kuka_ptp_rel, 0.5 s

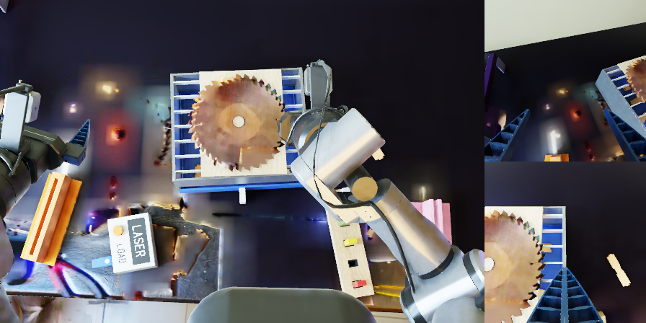R joints -38 -27 31 -103 162 -88 130, 471 -113 146, 50 4 -87, 8 -100 0, 0. L joints -6 19 28 -124 -134 -80 -68, 436 319 238, 77 -21 -60, -27 -96 0, 101. Camera 134 2 1142, 25 1 -97, 2 -100 0

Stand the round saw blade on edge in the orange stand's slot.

R: PTP_REL {A1 -3.80, A2 -1.97, A3 5.50, A4 3.38, A5 -3.11, A6 2.08, A7 5.19}
